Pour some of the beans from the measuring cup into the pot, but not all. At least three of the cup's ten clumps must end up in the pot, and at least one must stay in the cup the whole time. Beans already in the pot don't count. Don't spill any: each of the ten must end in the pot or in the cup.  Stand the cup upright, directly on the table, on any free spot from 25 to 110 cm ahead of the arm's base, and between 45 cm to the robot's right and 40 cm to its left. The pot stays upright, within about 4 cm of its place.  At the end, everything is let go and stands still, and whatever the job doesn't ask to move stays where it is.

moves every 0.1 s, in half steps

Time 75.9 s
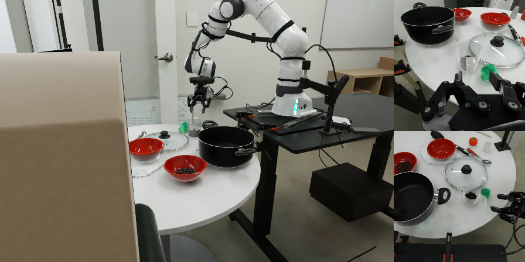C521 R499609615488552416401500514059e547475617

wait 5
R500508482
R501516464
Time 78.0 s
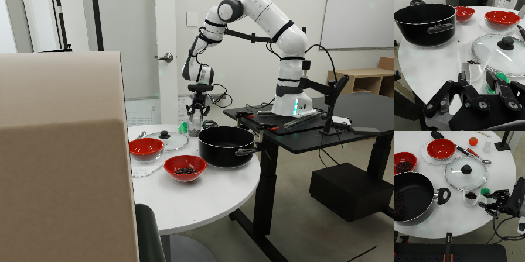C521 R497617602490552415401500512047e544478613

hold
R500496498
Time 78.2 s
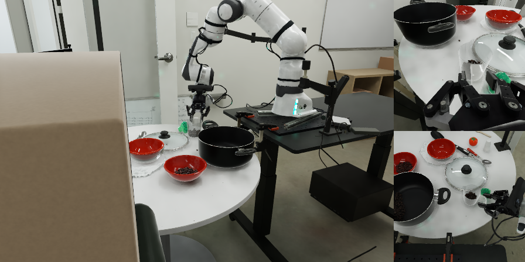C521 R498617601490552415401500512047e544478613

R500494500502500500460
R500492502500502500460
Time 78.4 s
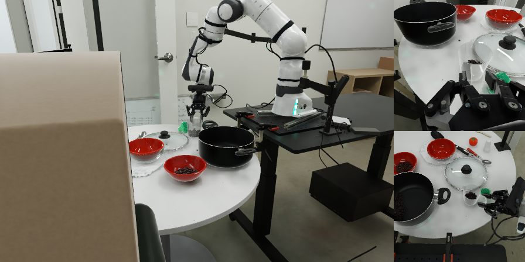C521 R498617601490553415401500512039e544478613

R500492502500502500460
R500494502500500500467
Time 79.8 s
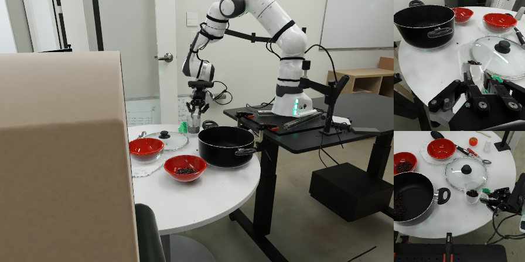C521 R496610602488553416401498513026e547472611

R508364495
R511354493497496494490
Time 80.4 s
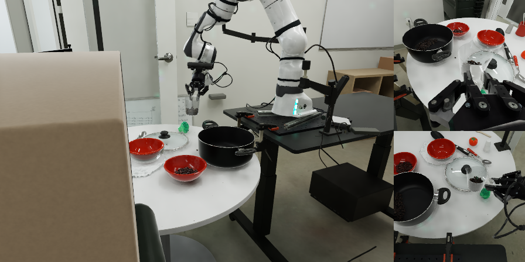C521 R495587602486554417401496514026e558456606

R520494494495496492490
R516500497495494492490
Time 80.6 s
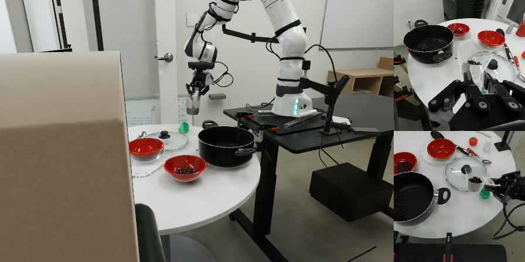C521 R496587601486553417401497514026e558456606

R512498497497494492490
R506498499497496494490
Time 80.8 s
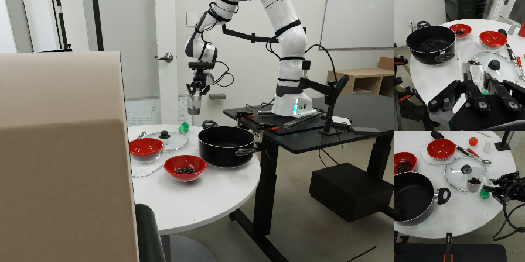C521 R498586601488553416401499513026e559456606

hold
R496500504
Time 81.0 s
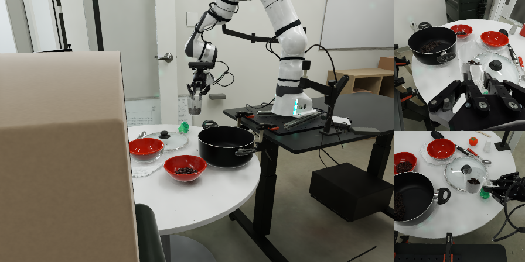C521 R498586601489553416401500513026e559456606

R496502504
R496504504
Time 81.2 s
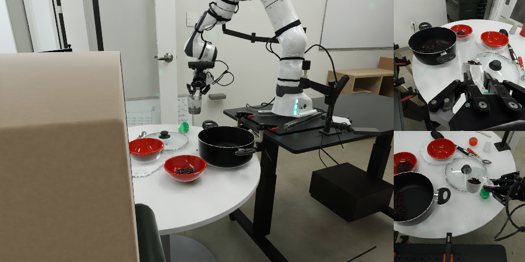C521 R498586601489553416401500513026e558456606

R498504502
R498506500
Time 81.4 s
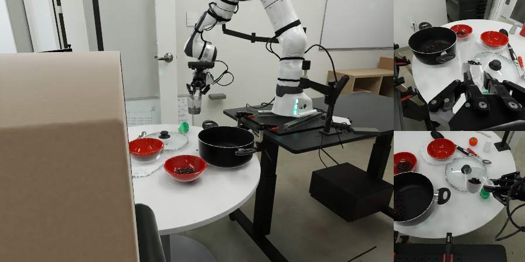C521 R498586601489553416401500512026e558456606

hold
hold
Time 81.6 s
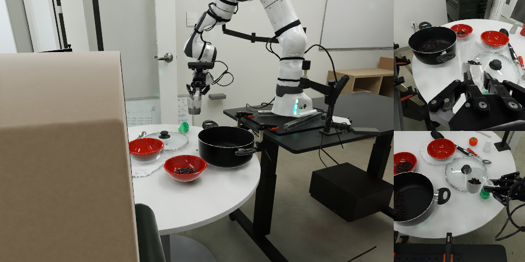C521 R498586601490553416401500512026e558456606

hold
hold
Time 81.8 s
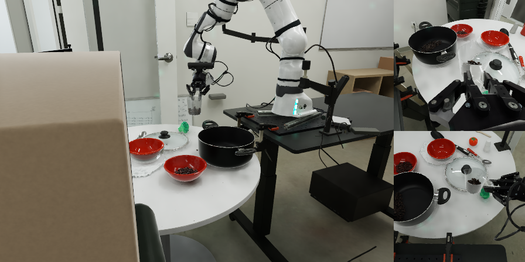C521 R498587601490553416401500512026e558457606

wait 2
R504486480500492500490
R506474459500484500490
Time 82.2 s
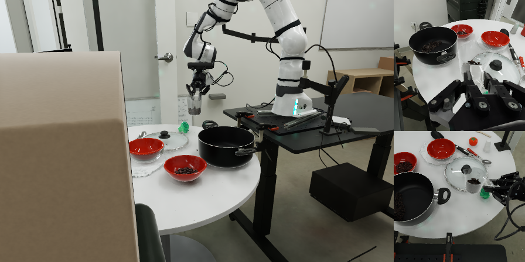C521 R498586600491552415401501511026e558457606

R510464435502474502490
R513458417506470501490
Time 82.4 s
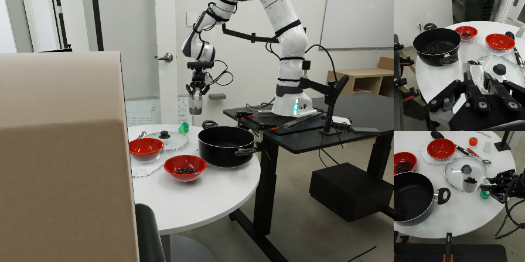C521 R498585598495552415400501506026e557456605

R513456417508470501490
R516456412512472501490
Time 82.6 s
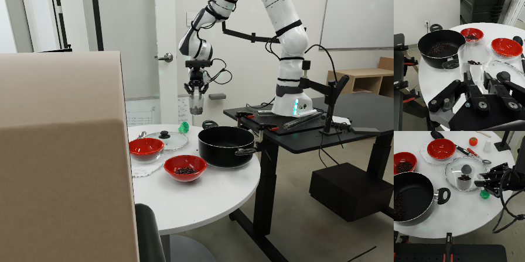C521 R498582590504554416400500495026e558454601

R522460410518472502490
R525466417520474504490
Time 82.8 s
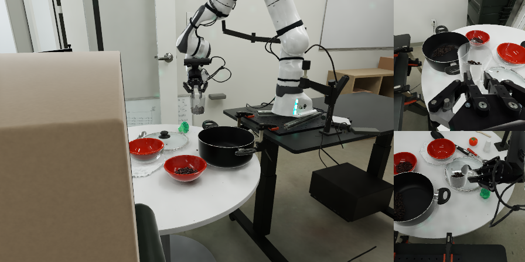C521 R499580583511555417401501487026e560452597

R527472415529476507490
R526476413533476509490
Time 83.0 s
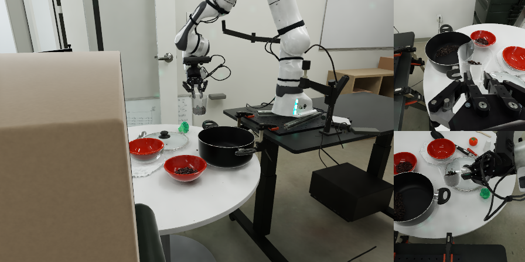C521 R500578577517560422402501480026e562449594

R526482427531482509490
R527480425535482511490
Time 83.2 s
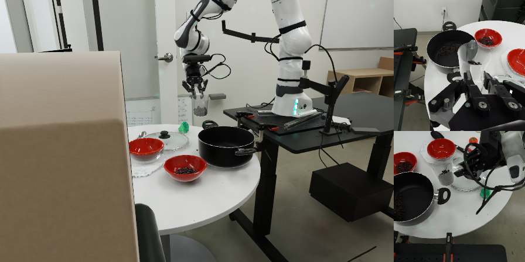C521 R501577572520564426403501475026e565447591

R529480425539482515490
R525484446533486513490
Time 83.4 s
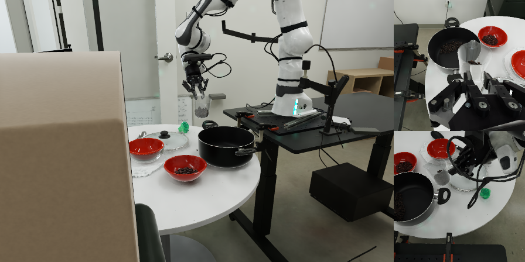C521 R502576567523570432405502470026e568444588

R527480439536486517490
R529480439540486519490
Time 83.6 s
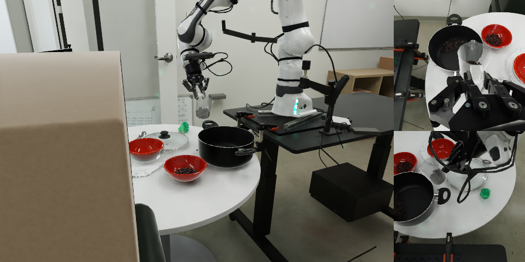C521 R504575561524577441406502465026e574441584

R532480435546486522490
R534478429548486526490
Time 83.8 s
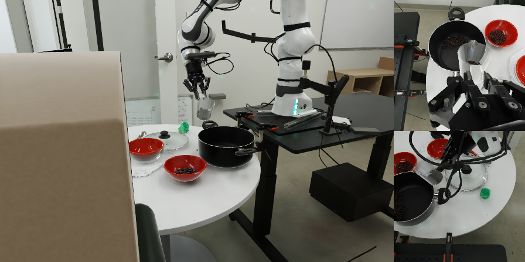C521 R505575556524584451408503461026e579439582

R534478429549488528490
R534480435549488530490
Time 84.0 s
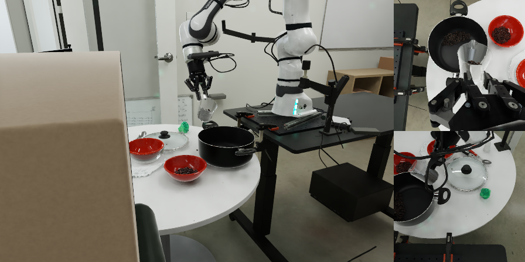C521 R507574549521590463410504457026e584437579

R533488445547490532490
R532498451547492534490
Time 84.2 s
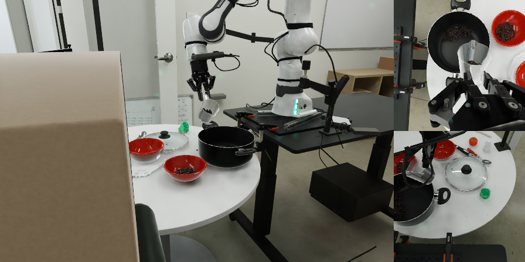C521 R509573544517595475411504454026e589436578

R530506457545494534490
R529512459545494534490
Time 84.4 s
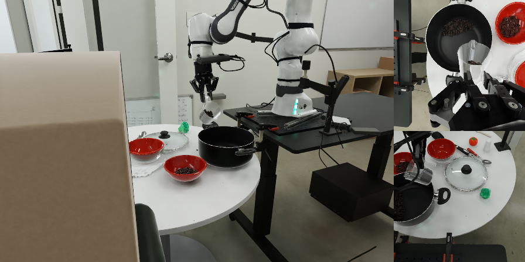C521 R511574541511599488412504453026e592435577

R527514459543496534490
R523514460543496532490
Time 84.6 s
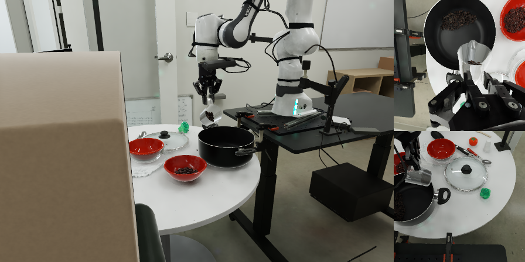C521 R513576539504600501412504452026e593435575

R521510462541496532490
R517508462539496533490
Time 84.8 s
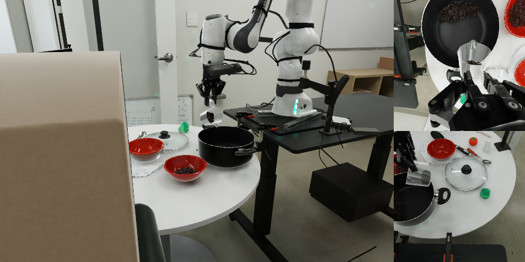C521 R514576537499599511412504452026e593435574

R515508465537498531490
R517510466537498527490
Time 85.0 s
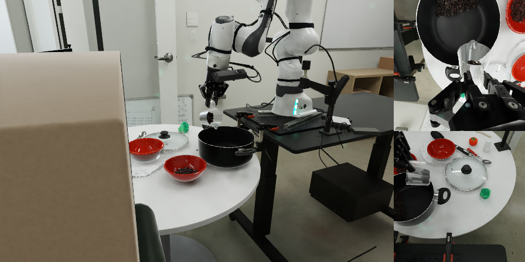C521 R515577535488596524412501452026e593435572

R515508469536498523490
R511506467538498523490
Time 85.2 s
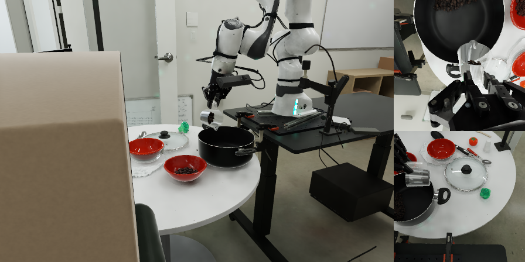C521 R516578534482592534412501452026e592436570

R509508465538498523490
R509510463538498521490
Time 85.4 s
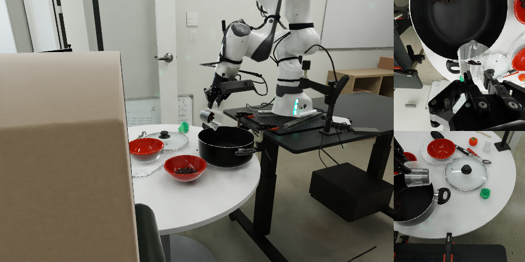C521 R517578533477587543412500453026e590437567

R511516463538496521490
R511518463538496521490
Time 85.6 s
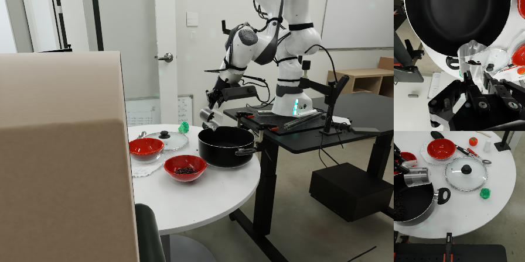C521 R517578531472581552412499453026e587439563

R509520467531496515490
R509518471523496510490
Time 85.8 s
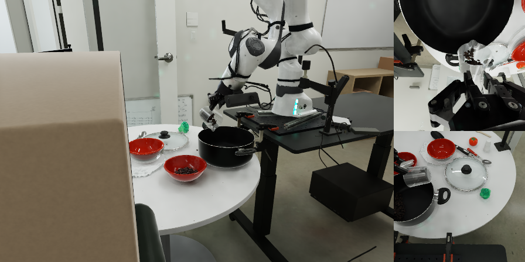C521 R518579530468574559412499453026e584441560

R504512482504496498490
R499504492487496489490
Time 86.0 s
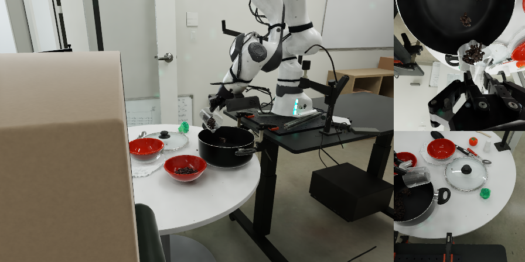C521 R518580529467573560412499453026e582442558

R496496502472496482490
R497492508462496475490
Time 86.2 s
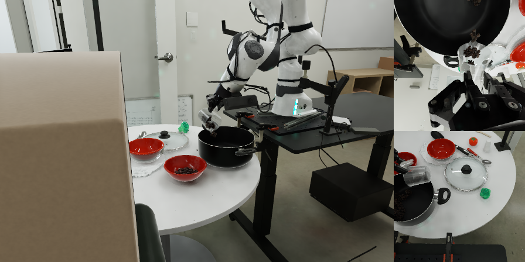C521 R516580528469576557412499453026e582441559

R505490512466496477490
R511486513466494479490
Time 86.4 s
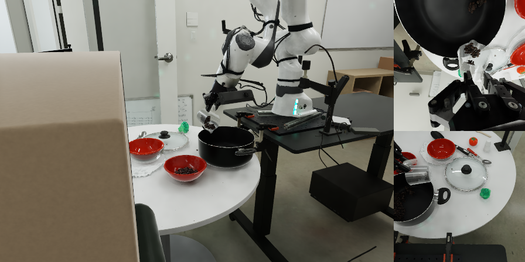C521 R514579530473582551411500454026e583440562

R519488508466492479490
R522492504466492479490
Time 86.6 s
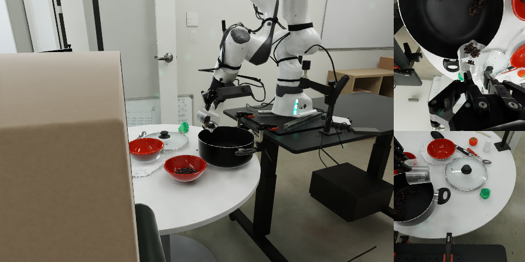C521 R514579531477586545411500454026e585439565

R519492506464492481490
R515492509462492481490
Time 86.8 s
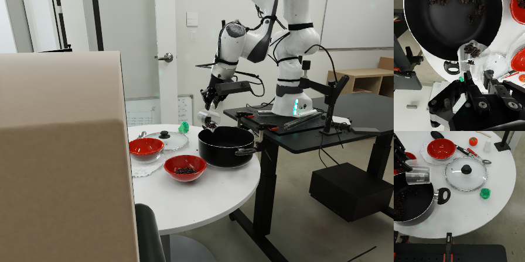C521 R514579532481590539411501454026e587437567

R513492509462492481490
R512492505471492487490
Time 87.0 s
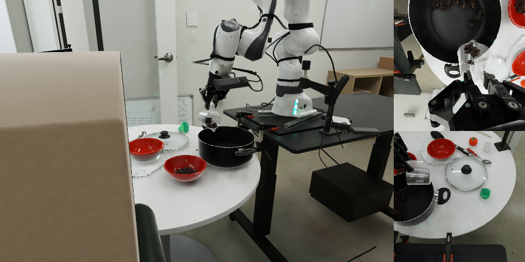C521 R514578533485593532411502454026e589437569

R514492501481492494490
R515494493488492497490
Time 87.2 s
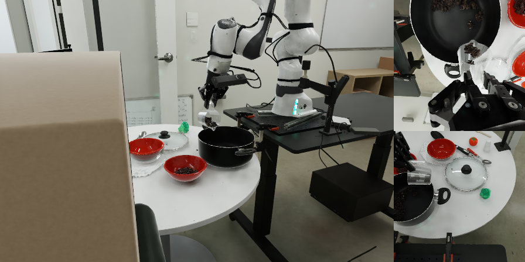C521 R513578534486594530411502454026e590436570

R519496488490494499490
R517496486490494499490
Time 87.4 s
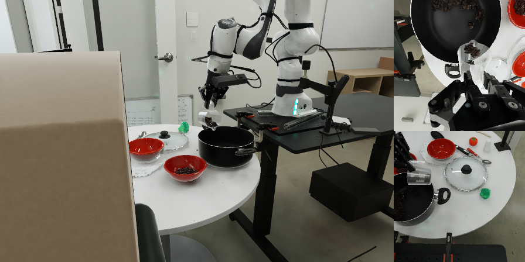C521 R513578534486594530411502454026e590436570

R517496486490494499490
R515494491492494499490
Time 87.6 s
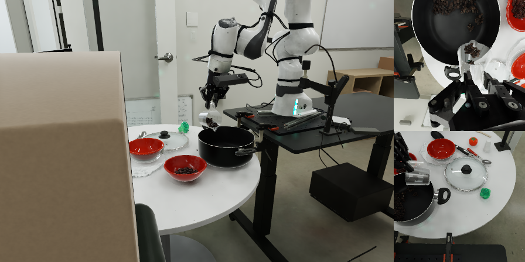C521 R515578533487595527412501452026e591436571

R512494497496496500490
R506496499
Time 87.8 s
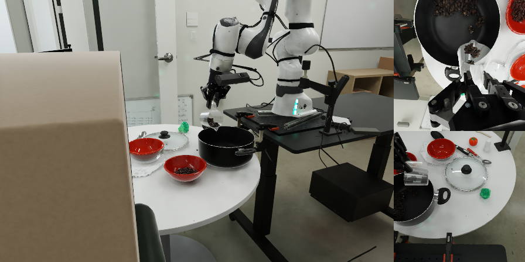C521 R516578533486596526413500451026e592435571

hold
hold
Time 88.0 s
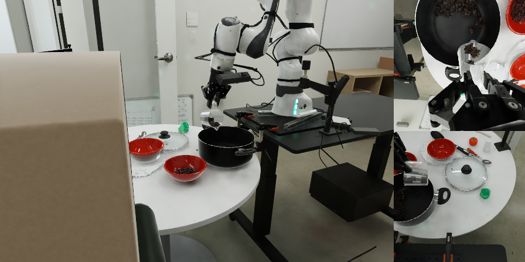C521 R516577533486596525413500451026e593435572

R496502500
R496502500
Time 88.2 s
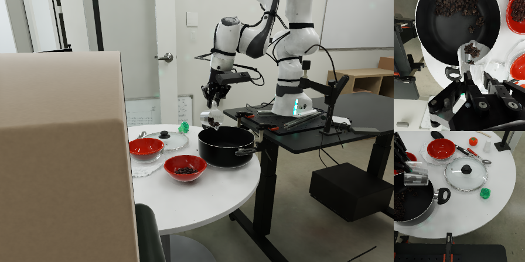C521 R516577533486596525413500451026e593435572

R496502498
R498502496
R498502496
R498502496
R498502498
R498502498
R493496511489502493490
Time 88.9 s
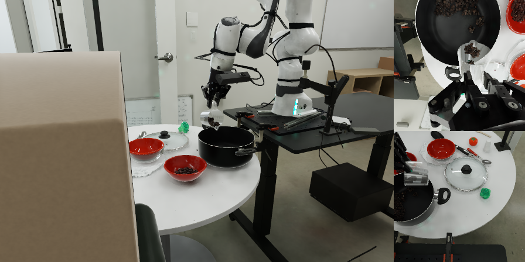C521 R516577533486596525413500451026e593435572

R488490523479502488490
R482482544468504483490
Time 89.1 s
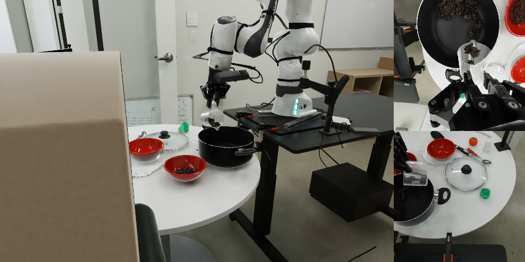C521 R516577533489597521412501452026e593435572

R476474564462504481490
R479470578458506482490
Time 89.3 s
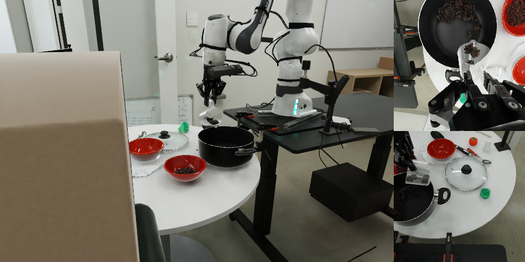C521 R513576537497600509411502454026e594435574

R483470582454506482490
R488474585454508482490
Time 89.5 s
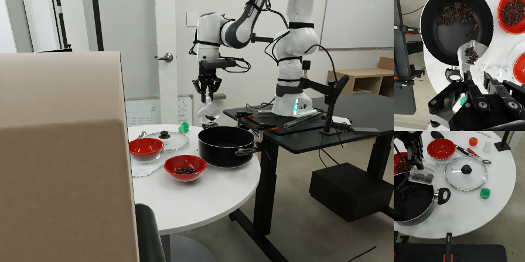C521 R510574543502600497410500456026e595434577

R494480587454508480490
R498484589456510478490
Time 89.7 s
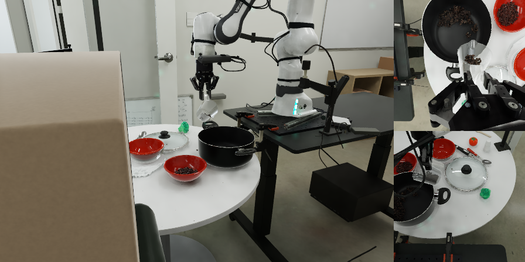C521 R509573551505599485409499458026e595434579

R496486587456510476490
R495488561466508481490
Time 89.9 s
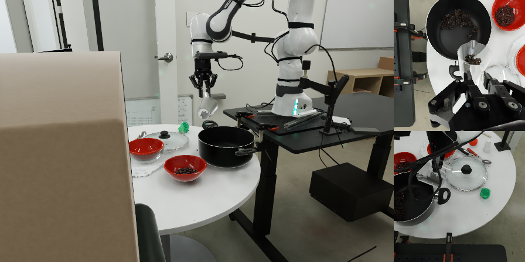C521 R508573556508597477408499461026e595434581

R491494561466508483490
R491502561466510483490
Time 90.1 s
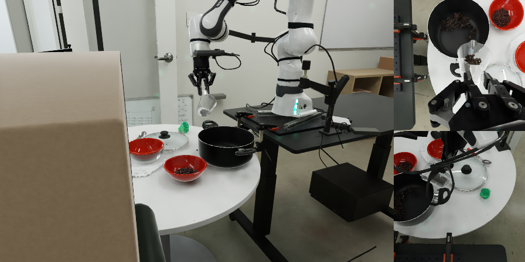C521 R507572563511594467407498464026e593435583

R491506559468510483490
R488510571468512483490
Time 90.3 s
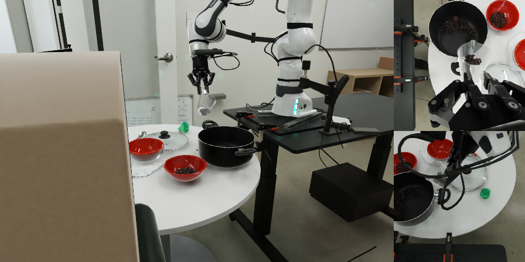C521 R507572567512591461406497466026e591435584

R487510577466512483490
R488510571466510483490
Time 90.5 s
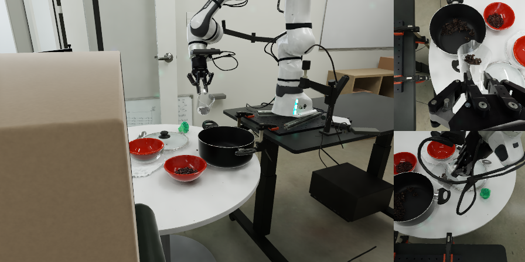C521 R506572572513588454405497469026e587436585

R487512575464512483490
R485514580462514483490
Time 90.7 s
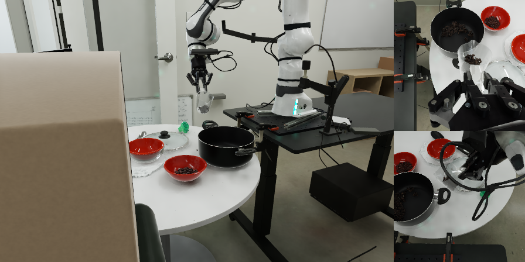C521 R505573580513582444404497473026e581438588

R486512571467512485490
R487520575465512485490
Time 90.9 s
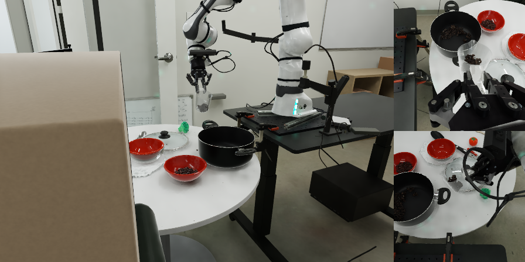C521 R504574586513577437403497477026e576441591

R487526577463512485490
R488526569465512487490
